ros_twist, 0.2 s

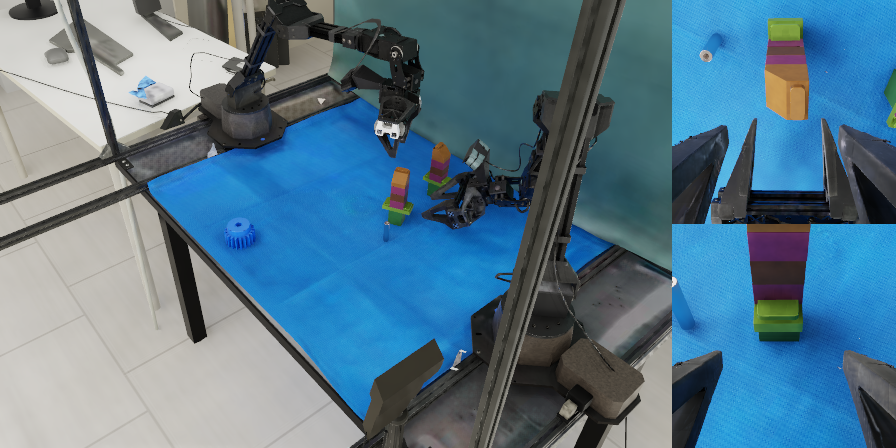R 108 -113 67, -42 80 -43, 88 47 0, 65. L 64 -38 202, -1 1 -100, 88 47 -1, 57. Camera -711 -804 891, 48 60 -64, 78 -63 0

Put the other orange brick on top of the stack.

right_twist: {linear: {x: 0.002, y: 0.001, z: 0.001}, angular: {x: 0.00, y: 0.00, z: 0.00}}
right_gripper: {position: 0.066}
left_twist: {linear: {x: -0.004, y: -0.001, z: 0.006}, angular: {x: -0.01, y: -0.02, z: 0.00}}
left_gripper: {position: 0.058}
